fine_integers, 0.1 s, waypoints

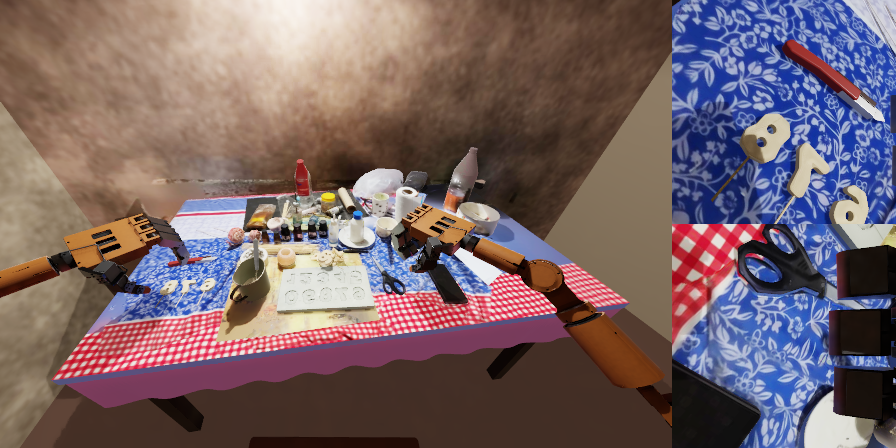R 593 -237 136, -13 -3 -99, -97 20 12, 42, tips -133 -54 130, -144 -102 127, -120 -130 127, -97 -155 115. L 539 536 126, -1 22 -97, 99 12 2, 91, tips -131 49 137, -182 150 124, -159 180 122, -131 205 110. Base. Camera 82 -1 637, 82 0 -57, 0 -100 1
59343,-23747,13634,19101,-23411,-952,4248,-13318,-5397,13025,-14388,-10241,12706,-11973,-12956,12664,-9667,-15480,11457,53942,53571,12607,-19668,-22304,-2392,9062,-13118,4942,13682,-18214,14992,12365,-15853,17999,12204,-13129,20458,11041,0,0,0

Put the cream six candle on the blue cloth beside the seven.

59377,-23804,13611,19039,-23469,-1022,4186,-13345,-5445,12968,-14459,-10260,12559,-11916,-12937,12783,-9589,-15406,11442,52278,58113,17262,-19097,-23288,-2564,9033,-13089,4949,13684,-18144,14933,12390,-15794,17947,12230,-13072,20403,11063,0,-1,8
